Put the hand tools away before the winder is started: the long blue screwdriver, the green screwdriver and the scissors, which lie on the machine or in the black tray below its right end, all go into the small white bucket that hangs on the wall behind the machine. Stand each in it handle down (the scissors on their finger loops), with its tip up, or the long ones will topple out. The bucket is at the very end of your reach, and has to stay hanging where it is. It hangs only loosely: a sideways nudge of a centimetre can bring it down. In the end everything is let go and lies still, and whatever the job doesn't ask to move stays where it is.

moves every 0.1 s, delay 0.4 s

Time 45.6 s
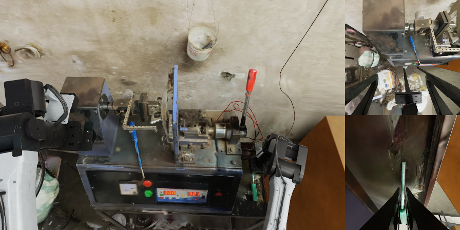C558 R593789348481598493598518487013 L433637325508586550600497491098

R516432522517497500490
R514421516517497501490
R513433520516497500490
R514428527519497499490
R510427525519496499490
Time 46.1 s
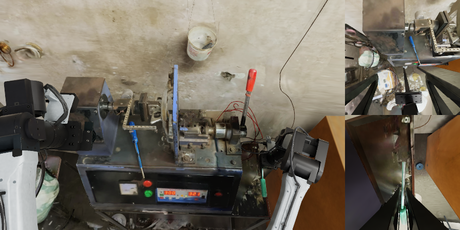C558 R599769349481598504597519487013 L433637325508586550600497491098

R504420521520496498490
R501411526522495497490
R503429525519496497490
R497429527520495495490
R489431525520495495490
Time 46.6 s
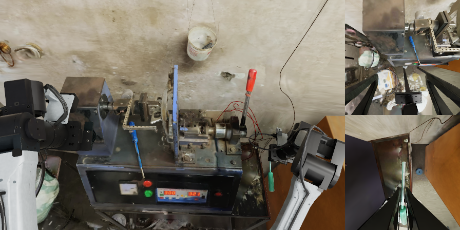C558 R603749351481597517597521490013 L433637325508586550600497491098

R479424523520494494490
R484433525519495495490
R481428530521495494490
R478428527521495495490
R472423523522495495490
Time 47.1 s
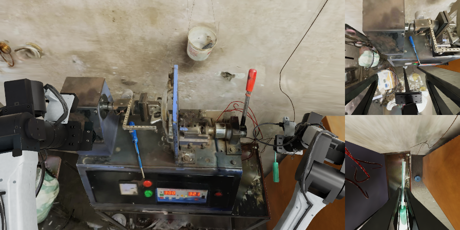C558 R602728354484593532598519495013 L433637325508586550600497491098

R479434521519496496490
R479429522522497496490
R480426521523497496490
R475418519525496495490
R480428518522496495490
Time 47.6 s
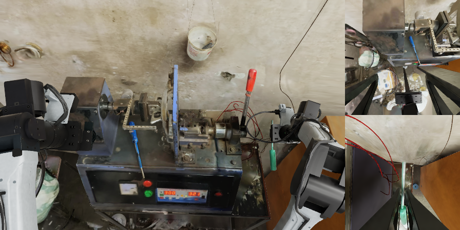C558 R593709360487588546599513504013 L433637325508586550600497491098

R480424519524497495490
R478423516525497495490
R472417515526497495490
R478427514523497495490
R478422515526498495490
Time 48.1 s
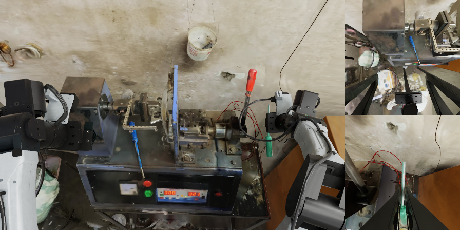C558 R585690365489579560599507509013 L433637325508586550600497491098

R476421514527498495490
R468414514530498495490
R474424512526498496490
R474420512528498496490
R472418514530499497490
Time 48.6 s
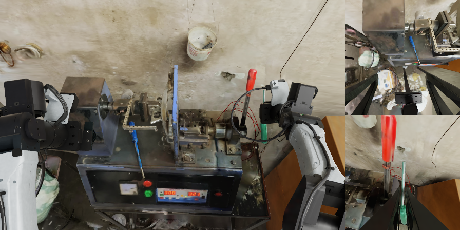C558 R576673368488567573599502514013 L433637325508586550600497491098

R479429511526500497490
R471418512530499497490
R484429508525500498490
R478419513530500498490
R484428510526500499490
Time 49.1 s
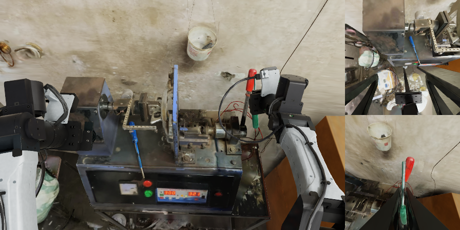C558 R564657373486552584598496519013 L433637325508586550600497491098

R475414515532499499490
R483421511528500499490
R489428508525500500490
R484428513528500500490
R475423520532499500490
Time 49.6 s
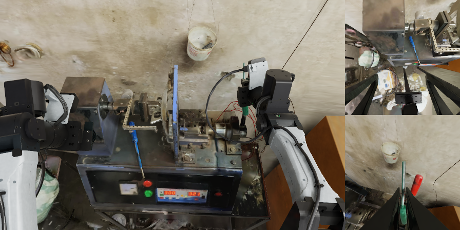C558 R555648377485540591597491521013 L433637325508586550600497491098

R476428518530499500490
R474426519533499500490
R475424518535500499490
R482429513531501499490
R478428511533500499490
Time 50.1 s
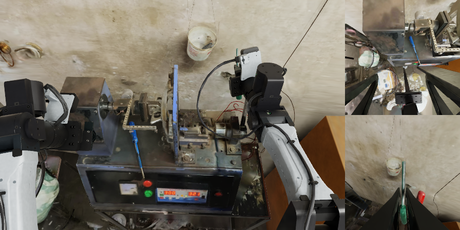C558 R547637383482523596597486521013 L433637325508586550600497491098

R478426510536500499490
R473424515539500499490
R469426517539500499490
R479434506532501500490
R485440509528502500490
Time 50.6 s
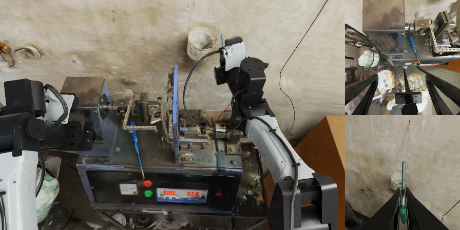C558 R537629391479504598596480521013 L433637325508586550600497491098

R488445514524503500490
R491447513522503501490
R491458515518502501490
R491463516515502500490
R493462521514502501490
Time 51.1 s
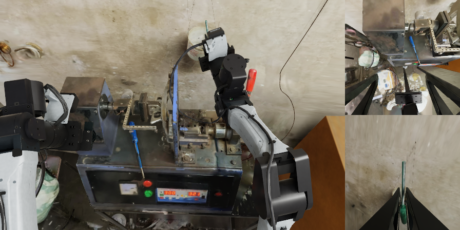C558 R526622402476482595594473519013 L433637325508586550600497491098

R493466521512502501490
R493473520510502500490
R494478519508502500490
R494483518508501500490
R494485515507501500490
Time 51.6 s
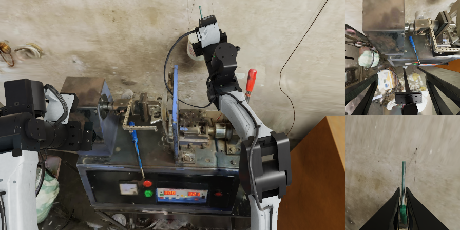C558 R522619415477472593595471515013 L433637325508586550600497491098

R496482507507501500490
R497482503507501500490
R497480500509501501490
R497477499510501501490
R497479498509501501490
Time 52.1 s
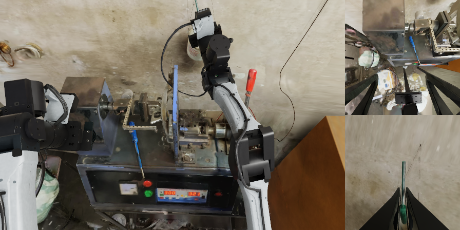C558 R520622426477470593595471514013 L433637325508586550600497491098

R497480496508501501490
R498478495509501501490
R498477494509501501490
R497476494509501501490
R498474493509501501490
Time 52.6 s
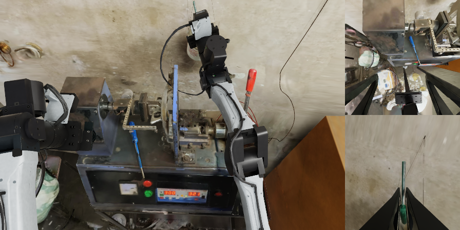C558 R519626430477471593595471515013 L433637325508586550600497491098

R498471492510501501490
R498469491510501501490
R498469491510501501490
R499469490510501501490
R499469490509501501490
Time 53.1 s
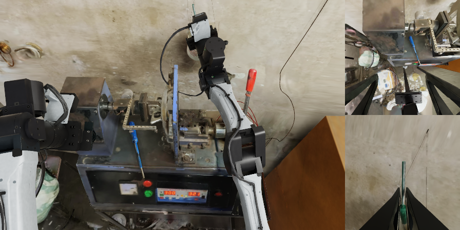C558 R518629431477472593594471515013 L433637325508586550600497491098

R499471491509501501490
R500474492508501501490
R502479493506501501490
R502489496503501500490
R502496499
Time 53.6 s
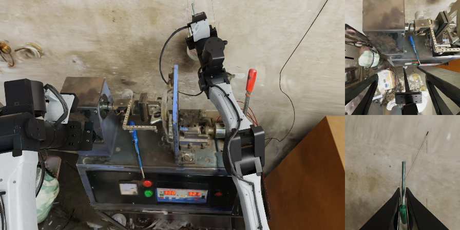C558 R518628431477470593594471514013 L433637325508586550600497491098

R501498499
R501498499
R501498499
R501498499
hold
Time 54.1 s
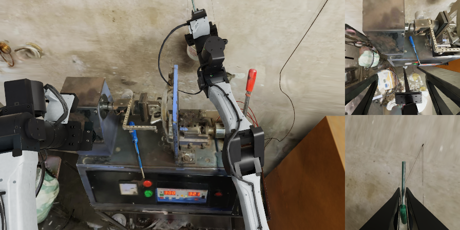C558 R517622429478464591595470511013 L433637325508586550600497491098

R501498499
R501497499
R501495499
R501494498
R501495498
R501496499
hold
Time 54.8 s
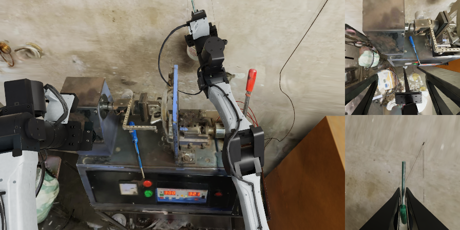C558 R517624430478465591595470512013 L433637325508586550600497491098

R500502501
R500503502
R500503501
R500502501
R500502501
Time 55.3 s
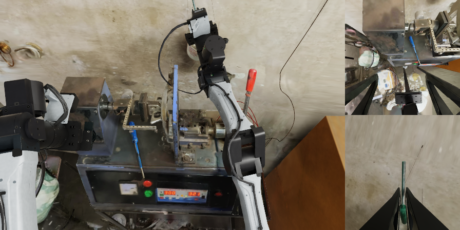C558 R518621429478464591595470511013 L433637325508586550600497491098

R500502501
R501510499502500501490
R501518496504500501490
R500527499503500501490
R499527502504500501490
R499520503506500502490
R499526506505500501490
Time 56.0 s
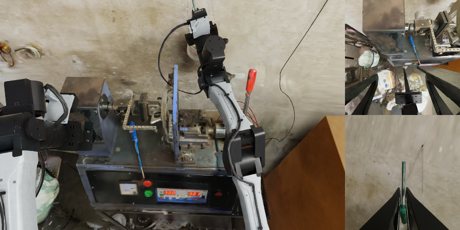C558 R518623429478464591595470512013 L433637325508586550600497491098

R498535509
R497542511
R497539511
R497533509
R497529508
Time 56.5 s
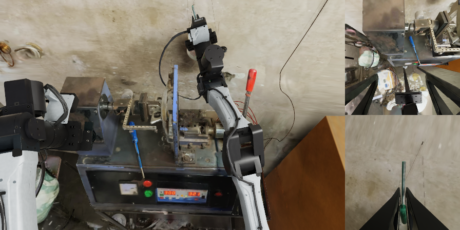C558 R518628429478460589595470510013 L433637325508586550600497491098

R498526506
R498525506
R498526506
R498528506
R498530507
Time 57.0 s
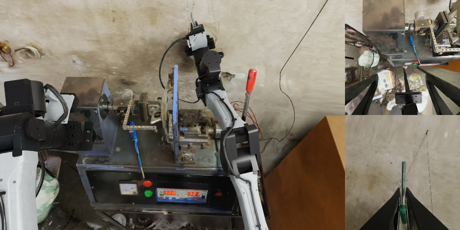C558 R517636431478461590595470511013 L433637325508586550600497491098

R498529506
R498526506
R498522504
R499520504
R499520504
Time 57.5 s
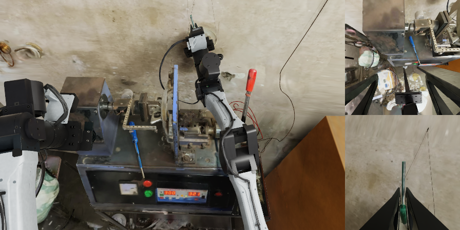C558 R517639432478461589595470510013 L433637325508586550600497491098

R498521504
R498520504
R499515503
R499505501
R500496499
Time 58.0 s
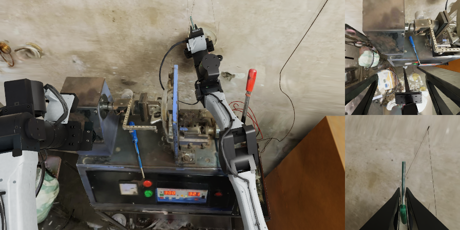C558 R517640432478460589595470510013 L433637325508586550600497491098

R500494498
R500494498
R500495499
R500497499
R500496499
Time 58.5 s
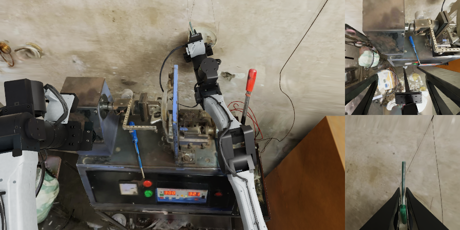C558 R517646433478462590595470511013 L433637325508586550600497491098

R499497499
R499497499
R500497499
R500497499
R500497499
R500497500
R500497500
R500497499
R500497500500500501538
R500498500500500501538
R500498500500500500528
R500497500
R500498500
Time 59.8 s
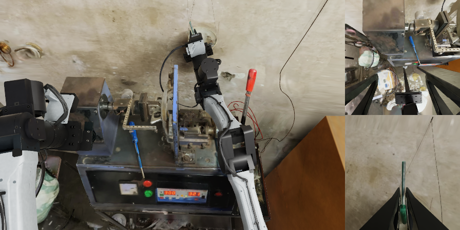C558 R517646433478462590595470511017 L433637325508586550600497491098

R500498500
R500498500
R500498500
R500498500
R500498500
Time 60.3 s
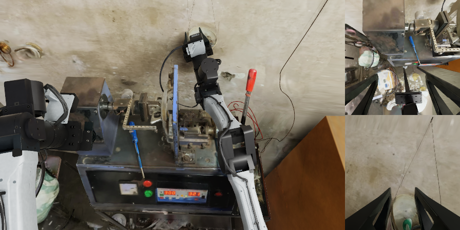C558 R517646433478462590595470511049 L433637325508586550600497491098

hold
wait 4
R500500498
R501500496
R502500491501500501500
R502502487
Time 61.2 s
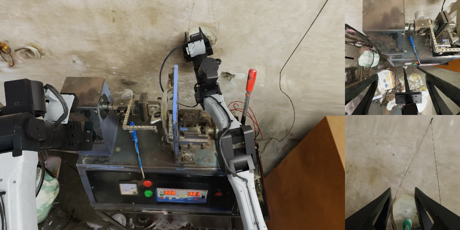C558 R517645433478462590595470511049 L433637325508586550600497491098

R502502482
R502500478
R502496473503500501500
R502491469504500501500
R503488466504500501500
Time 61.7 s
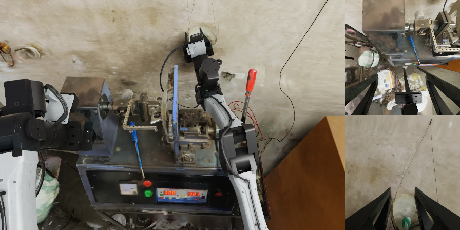C558 R517645431478463590595470511049 L433637325508586550600497491098

R504486464504500501500
R507486462503500501500
R508487460
R508490457503497497500
R508493455503495494500
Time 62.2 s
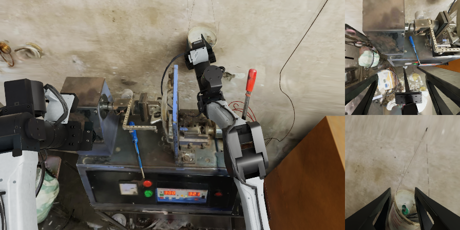C558 R518643421477464590595470512049 L433637325508586550600497491098

R506500455504491487481
R505506455505488482481
R505514458505487479489
R503520460505486477500
R497524460505485476500
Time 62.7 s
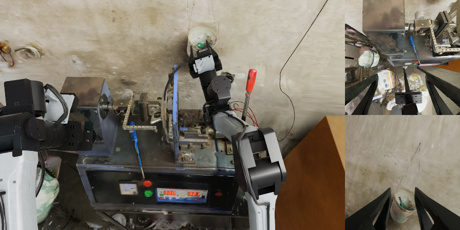C558 R520637405474463589593467514045 L433637325508586550600497491098

R493527458505484476500
R491528455505484476500
R491529453505484477500
R493523466504488483500
R493523466505488484500
